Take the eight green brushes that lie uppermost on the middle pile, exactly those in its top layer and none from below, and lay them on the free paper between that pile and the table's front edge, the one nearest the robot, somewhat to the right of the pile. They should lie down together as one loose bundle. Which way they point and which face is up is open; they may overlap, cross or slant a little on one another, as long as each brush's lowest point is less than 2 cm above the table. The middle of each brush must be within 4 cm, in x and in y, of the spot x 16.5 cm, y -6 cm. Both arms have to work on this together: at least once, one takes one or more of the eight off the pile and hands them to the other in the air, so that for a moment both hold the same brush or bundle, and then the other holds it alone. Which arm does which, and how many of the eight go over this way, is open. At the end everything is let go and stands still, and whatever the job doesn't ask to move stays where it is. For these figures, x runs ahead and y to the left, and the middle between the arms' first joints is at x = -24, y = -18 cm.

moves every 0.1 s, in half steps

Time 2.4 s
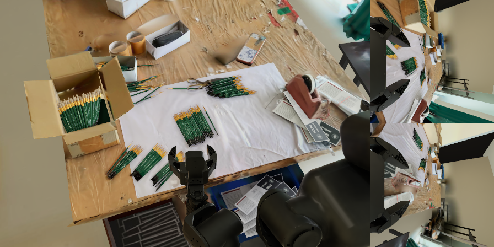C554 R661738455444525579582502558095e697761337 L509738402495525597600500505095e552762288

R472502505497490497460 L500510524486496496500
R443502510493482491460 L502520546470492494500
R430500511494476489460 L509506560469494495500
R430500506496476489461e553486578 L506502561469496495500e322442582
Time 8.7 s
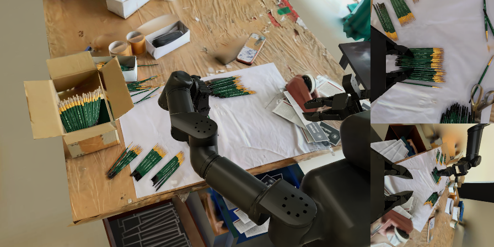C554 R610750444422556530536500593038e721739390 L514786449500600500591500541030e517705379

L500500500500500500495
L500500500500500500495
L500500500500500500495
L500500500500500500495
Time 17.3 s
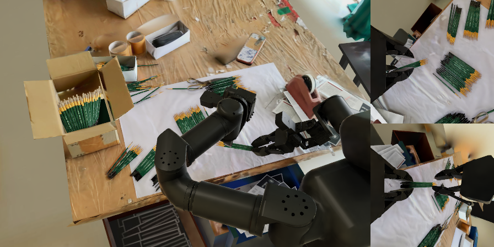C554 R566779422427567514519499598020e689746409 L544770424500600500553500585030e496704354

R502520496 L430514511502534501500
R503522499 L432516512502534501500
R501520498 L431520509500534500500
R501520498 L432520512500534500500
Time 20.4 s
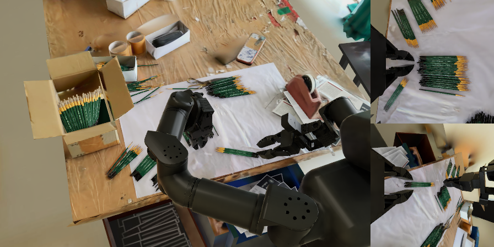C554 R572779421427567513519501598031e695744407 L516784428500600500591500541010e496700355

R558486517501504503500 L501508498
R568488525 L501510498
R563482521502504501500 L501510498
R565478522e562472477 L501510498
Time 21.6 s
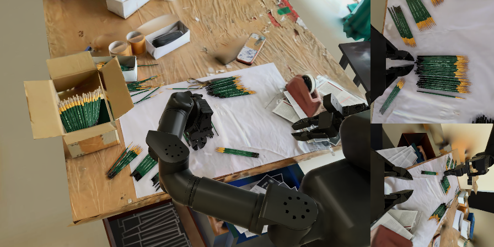C554 R602766432426565520526500597031e725724399 L516787429500600500591500541010e497701357

R515478506
R510482507 L500504500
R508484508
R506486507
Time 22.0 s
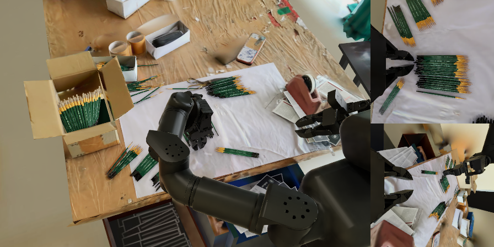C554 R605763433426565520526500597031e727720399 L516787429500600500591500541010e497702357

R507486505502502501500 L498502499
R505488504 L499500502
R505490504 L499500502
R505490504
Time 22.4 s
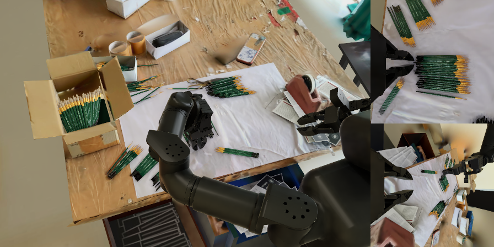C554 R606761434426564520527500596031e728719398 L516787429500600500591500541010e497702357

R503494503
R499496502
hold
hold
L500500500500500500495
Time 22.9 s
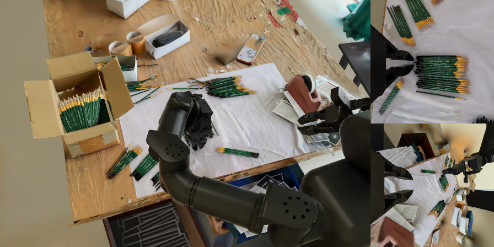C554 R606760434426564521527500596031e729718398 L516787429500600500591500541008e497702357

L500500500500500500495
L500500500500500500495
hold
hold
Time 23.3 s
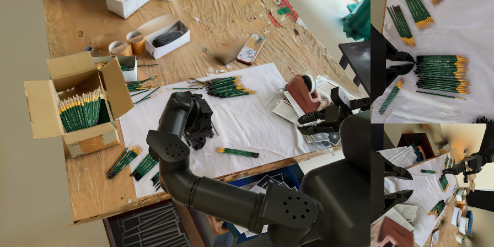C554 R606760434426564521527500596031e729718398 L516787429500600500591500541004e497702357

hold
L500500500500500500507
hold
hold
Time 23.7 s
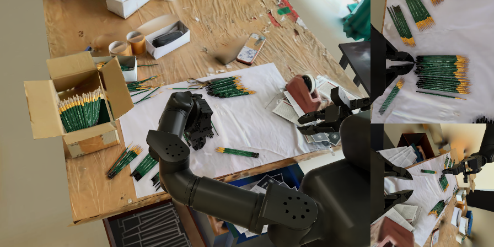C554 R606760434426564521527500596031e729718398 L516787429500600500591500541004e497702357

hold
hold
hold
hold
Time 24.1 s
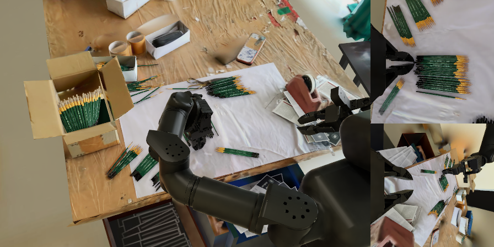C554 R606760434426564521527500596031e729718398 L516787429500600500591500541004e497702357

hold
hold
hold
hold
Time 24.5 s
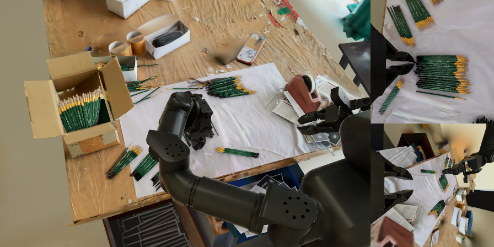C554 R606760434426564521527500596031e729718398 L516787429500600500591500541004e497702357

hold
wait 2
L500494500
L500486500
L499474502
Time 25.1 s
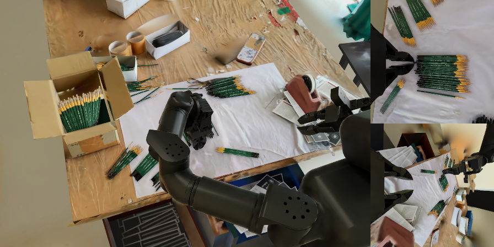C554 R606760434426564521527500596031e729718398 L516786429501600500591500541004e497701357

L497468501
L526472496502486501500
L553476488502474501500
L558484486500480500500
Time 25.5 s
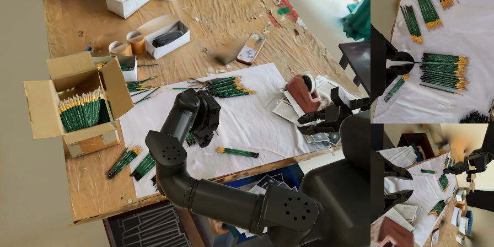C554 R606760434426564521527500596031e729718398 L521782428500600500586500550004e495700354

L558488486500480500500
L565492485500474500500
L559494484500480500500
L560496483500480500500
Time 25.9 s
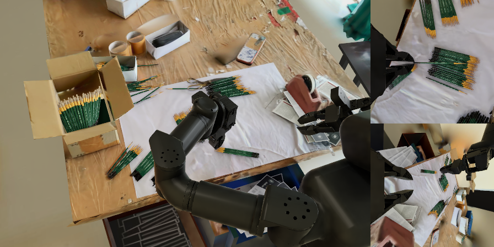C554 R606760434426564521527500596031e729718398 L534780426499600500576500566004e495700353

L566498483501472498500
L562500483501478498500
L561500485500480500500
L568500484500474500500
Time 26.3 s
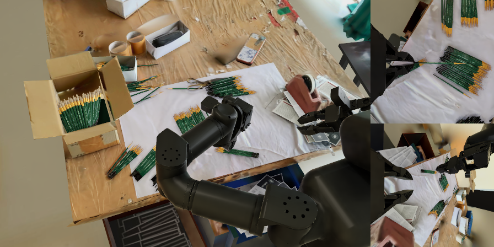C554 R606760434426564521527500596031e729718398 L546780423499600501561500579004e496702355

L564500484498480499500
L562502483498480499500
L565504485500474500500
L562506483501480498500e526532531
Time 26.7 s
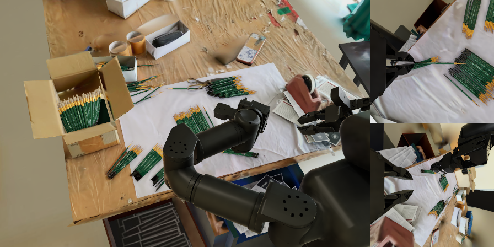C554 R606760434426564521527500596031e729718398 L558781420500600500547500588004e501705362

L561506485501478498500e531536533
L565510485500474500500
L563508486500480500500
L549512488498482499500
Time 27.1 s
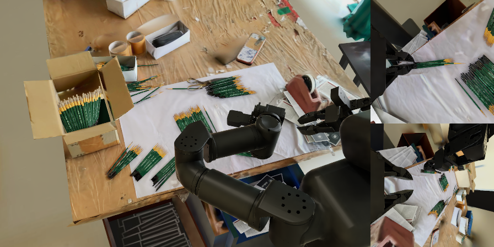C554 R606760434426564521527500596031e729718398 L570782418500600500531500595004e508711369

L539514491498484499500
L534514491500488500500
L527510494500490500500
L522508494500492500500
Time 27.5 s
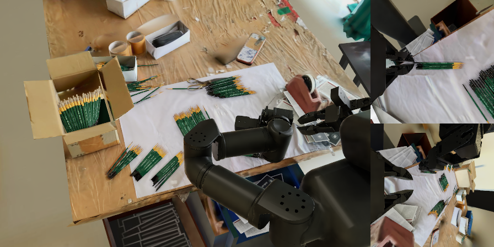C554 R606760434426564521527500596031e729718398 L576785416500600500522500598004e513714374

L517506496500492500500
L514506497500494500500
L507508499
L503512499
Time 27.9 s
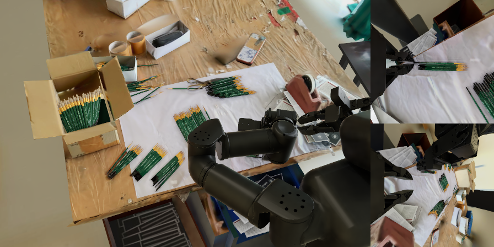C554 R606760434426564521527500596031e729718398 L579786416500600500519500598004e516715375

L500514500
L500512500
L500508500
hold
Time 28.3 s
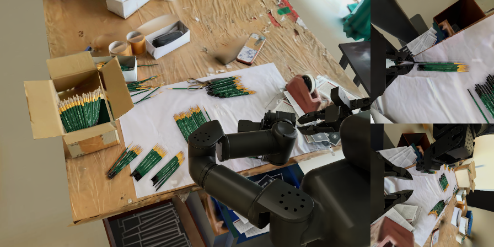C554 R606760434426564521527500596031e729718398 L579788416500600500519500598004e516716375

hold
hold
hold
L502500501500500500540
L504500500500500500540
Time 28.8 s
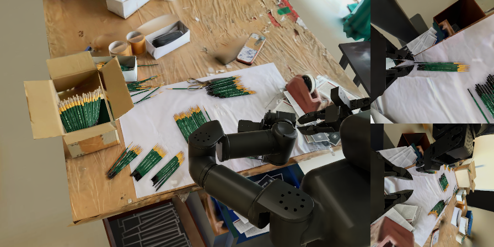C554 R606760434426564521527500596031e729718398 L579788416500600500519500598022e516716375

L507482499500500500532
L508464497500500500514
L479460508503514499500
L448466514503526497500
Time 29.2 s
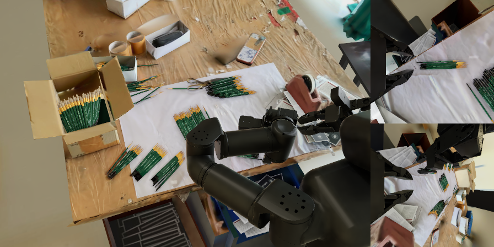C554 R606760434426564521527500596031e729718398 L577783416500600500526500596044e513713374

L444478513503518497500
L448484514505522498500
L439488515503528497500
L441490516503520499500
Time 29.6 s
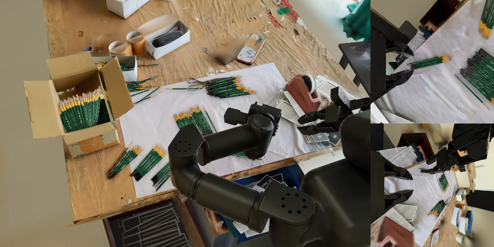C554 R606760434426564521527500596031e729718398 L566781418502600502543497590045e502709363

L442492518503520499500
L437494519503528497500
L439494519505518498500
L442496518504518500500
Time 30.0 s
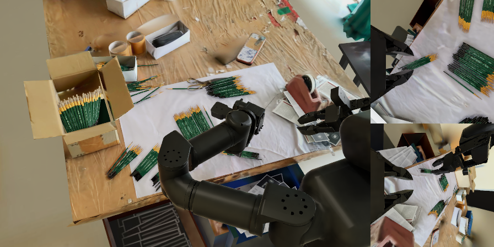C554 R606760434426564521527500596031e729718398 L556780421504600503556495583045e497707356

L435498520503528497500
L439500519503520499500e486498472
L438502517503518499500e492502479
L438504517503526497500
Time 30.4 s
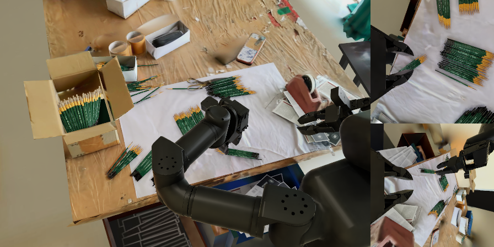C554 R606760434426564521527500596031e729718398 L544781424507600504573492568045e494706351

L438504517503518499500
L444504519503518499500
L446508520503524499500
L444508519503520499500
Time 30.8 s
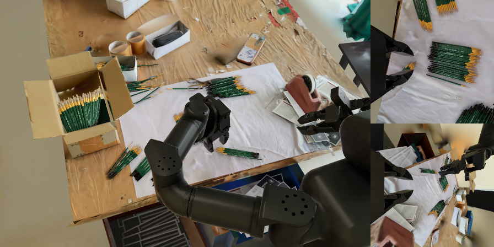C554 R606760434426564521527500596031e729718398 L533783427509599505583490555045e494705350

L468502512503510499500
L476506511502508501500
L480510511502512501500
L476510511502510501500
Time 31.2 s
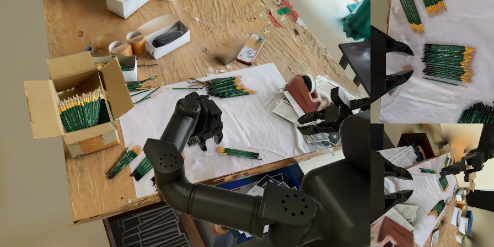C554 R606760434426564521527500596031e729718398 L528785429510599505587489548045e495705352

L481508509501508498500
L485506509501506498500
L488506508502504501500
L489504506502504501500
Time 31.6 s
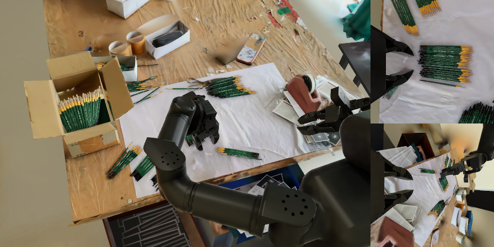C554 R606760434426564521527500596031e729718398 L525786431511599505589488544045e496705354

L491504505500506500500
L489506506500506500500
L491504505
L494500504
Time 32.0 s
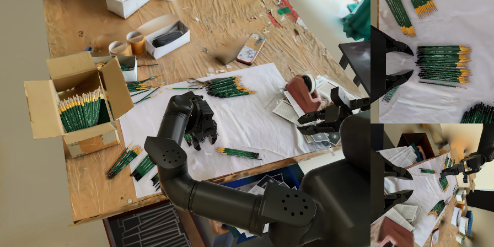C554 R606760434426564521527500596031e729718398 L523787431511599505590488541045e497705355

hold
hold
hold
L498498505
L495500511
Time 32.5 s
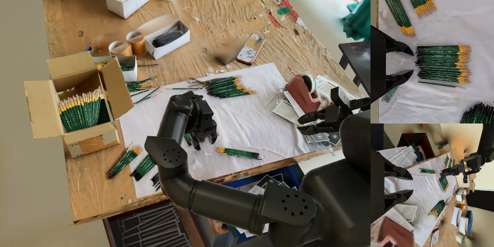C554 R606760434426564521527500596031e729718398 L523788432511599505590488541045e497705356

L491500520
L489498526
L486496533
L482496536
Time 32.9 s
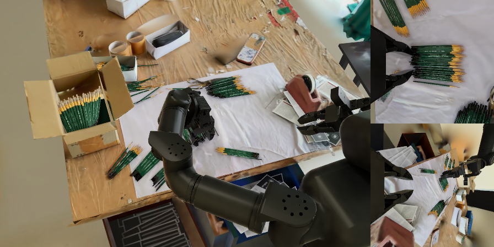C554 R606760434426564521527500596031e729718398 L521788436511599505590488541045e500705361

L481496538
L483496534
L488498523
L490498518
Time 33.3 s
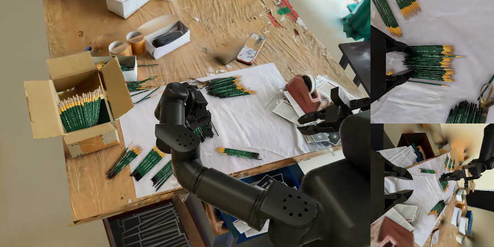C554 R606760434426564521527500596031e729718398 L518787443511599505590488541045e505705368

L490498518
L495496511
L498496499
L500484496
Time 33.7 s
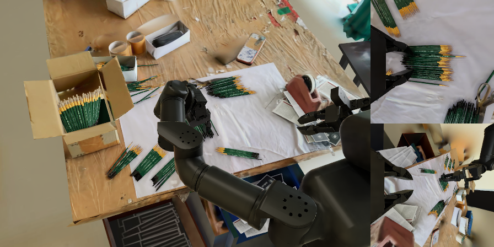C554 R606760434426564521527500596031e729718398 L518787444511599505590488541045e506704369

L499472497
L497476501
L497490501
hold
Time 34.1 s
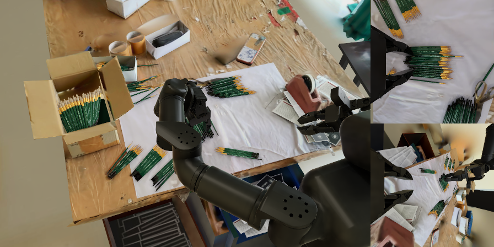C554 R606760434426564521527500596031e729718398 L518784444511599505590488541045e505703369

hold
hold
L486490527508500506469
L472482553519500512469
L475476563520500513476
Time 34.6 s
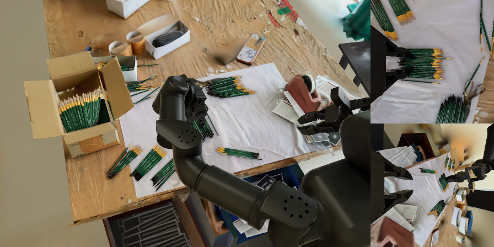C554 R606760434426564521527500596031e729718398 L514782450505599512591490540019e506702369

L473480562520500513492
L468486564522500514500
L467488560520498513500
L467494560519500512500
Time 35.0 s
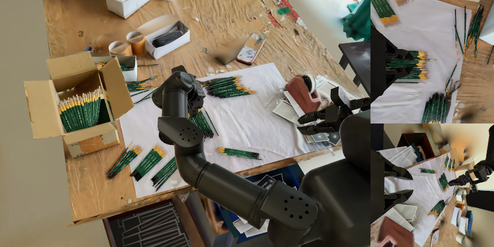C554 R606760434426564521527500596031e729718398 L506780462495596527592494540015e507701371

L467500560519500512500
L466504553516498513500e511514509
L481504533511500509500e507516505
L494514524509500504500
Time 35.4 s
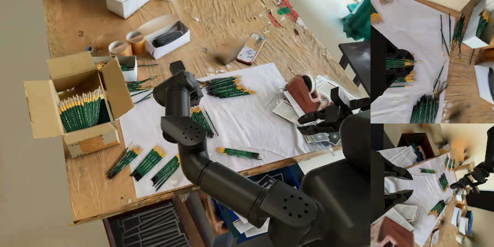C554 R606760434426564521527500596031e729718398 L500780472487592537592497540015e509703373

L490520522511500505500
L488524517508500506500
L492522509505500504500
L494516508505500504500
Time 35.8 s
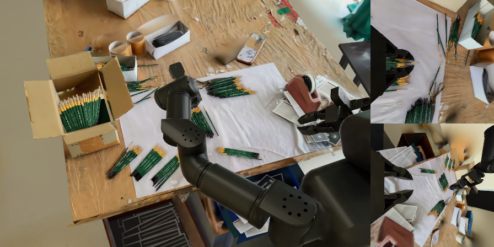C554 R606760434426564521527500596031e729718398 L498783476483589542592499540015e509705372

L498514510
L499514508503500503500
L495512507
L498514504504502502500
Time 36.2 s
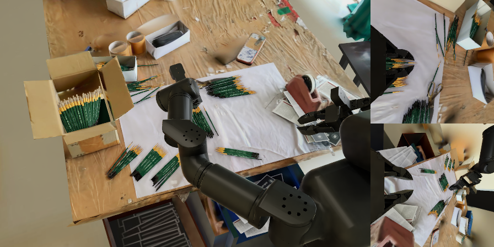C554 R606760434426564521527500596031e729718398 L497785478481587545592499540015e510706373

L497512507504500502500
L498510504
L500506500
L501504498
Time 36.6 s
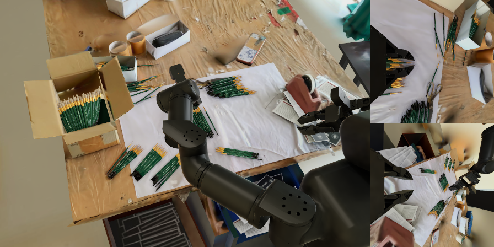C554 R606760434426564521527500596031e729718398 L497786478481587546592499540015e510707373

hold
hold
hold
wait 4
L502500501502500501495
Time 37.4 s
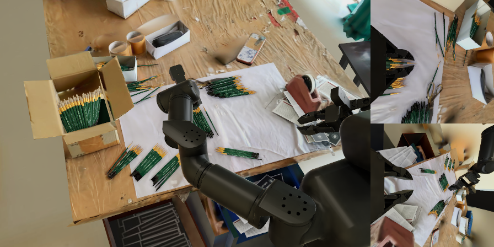C554 R606760434426564521527500596031e729718398 L497786478480587546592500540014e510707373

L504500502502500501495
L502500501500500500495
L501498503500500500495
L501498503500500500495
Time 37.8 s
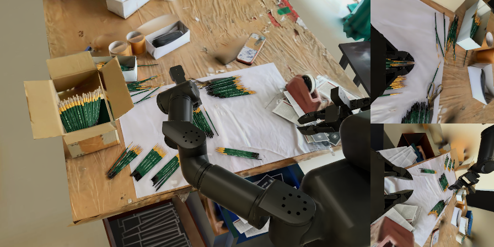C554 R606760434426564521527500596031e729718398 L497787478480587546592500540006e510707372

L503496503500502500495
hold
hold
hold
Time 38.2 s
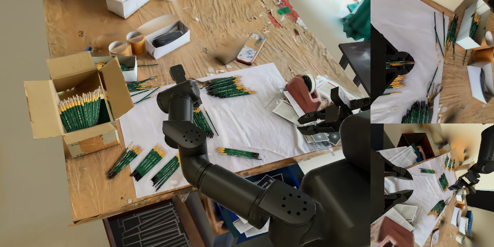C554 R606760434426564521527500596031e729718398 L497786478481587546592500539004e510707373

L500500500500500500507
L500494500
L500486500
L500476500
L498468499
L516470479500486500500
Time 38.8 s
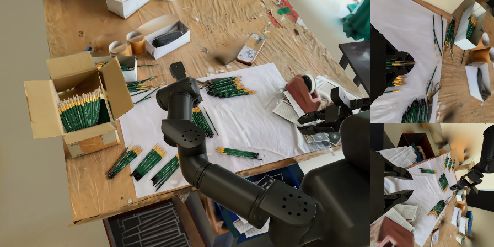C554 R606760434426564521527500596031e729718398 L497781477479587545591501542005e508706371

L534476456500474500500
L544490454501480498500
L545496452501480498500
L547496446501474498500
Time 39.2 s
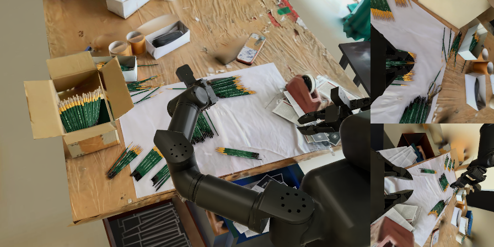C554 R606760434426564521527500596031e729718398 L504778468470586541581501558005e503710363

L548500451499478497500e489536469
L548502451499480497500e493536475
L547500446502474496500
L545502452501478498500
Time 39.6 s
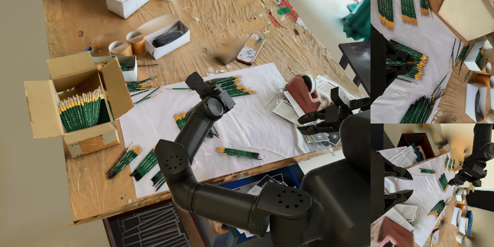C554 R606760434426564521527500596031e729718398 L512777458463586535569500572005e501716358

L547504453499478497500
L547504448501474498500
L546504455501478498500
L549508452499478497500e495436526
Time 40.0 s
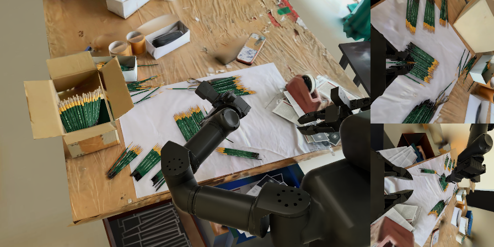C554 R606760434426564521527500596031e729718398 L521778448459587528555499584005e502717359

L544500449499476502500
L536496457500482504500
L539502456498480504500e524432550
L541508450499474502500e536436557
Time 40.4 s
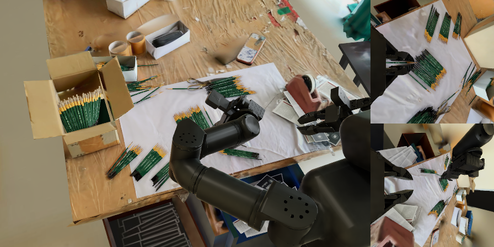C554 R606760434426564521527500596031e729718398 L530779438455587519538499592005e504703367

L538504458501480503500
L529508464499482502500
L527514468497484501500e535482535
L524514475499488502500
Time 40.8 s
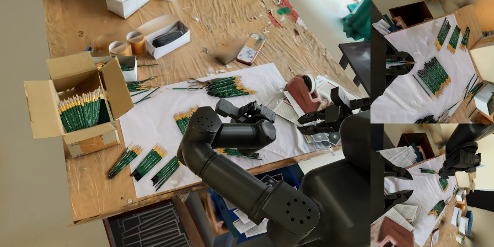C554 R606760434426564521527500596031e729718398 L536781431452587513526500597005e511698375

L517510481500490500500
L514510482500490500500
L513510484498492499500e523486521
L512508488498496499500e522480519
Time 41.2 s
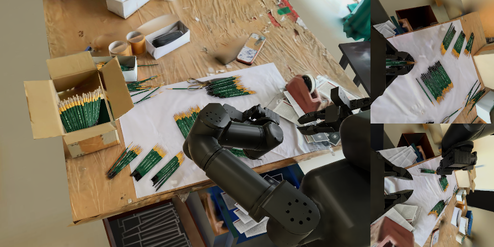C554 R606760434426564521527500596031e729718398 L539783428451587509519500598005e515697379

L503500497
L501506498
L501510498
L501514498e513494510
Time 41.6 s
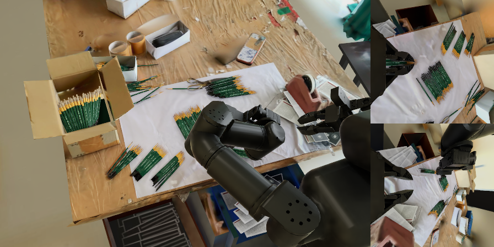C554 R606760434426564521527500596031e729718398 L539784427451587509519500598005e517696380

L501516498e513494510
L499504502
hold
hold
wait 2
